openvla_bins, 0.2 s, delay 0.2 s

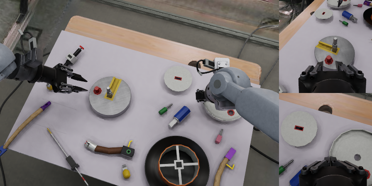R 225 23 1026, 0 14 99, 100 0 0, 3. L -185 -25 983, 68 21 70, 10 92 -38, 34. Camera 983, 0 -39 -92

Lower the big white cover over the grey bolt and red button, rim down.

129 125 121 128 128 128 0 128 128 128 128 128 128 97
